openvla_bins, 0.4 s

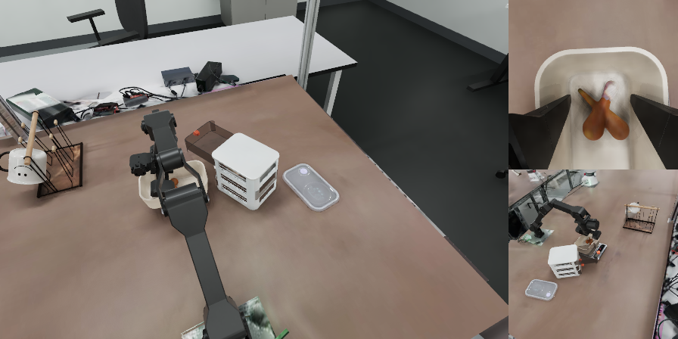R -289 51 844, -32 70 64, -26 -72 65, 73. Camera 736, 0 -67 -74

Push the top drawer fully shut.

128 124 125 128 128 128 174
